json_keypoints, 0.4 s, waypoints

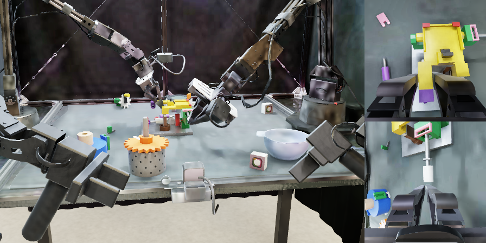R -94 -38 81, 34 58 -74, -1 -79 -62, 0. L 90 41 80, -2 -54 -84, -100 4 0, 16. Camera -1022 106 369, 95 -11 -30, -12 -99 0
{"right": {"points": [-134.9, -107.1, 170.0, -94.2, -30.0, 87.0, -94.5, -45.7, 74.6]}, "left": {"points": [92.5, 105.8, 181.1, 71.9, 42.0, 80.0, 107.7, 40.6, 80.0]}}

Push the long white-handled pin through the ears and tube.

{"right": {"points": [-120.5, -109.7, 170.0, -79.7, -33.0, 86.6, -79.8, -48.8, 74.4]}, "left": {"points": [92.3, 105.9, 181.2, 79.7, 41.7, 80.1, 99.7, 40.9, 80.1]}}
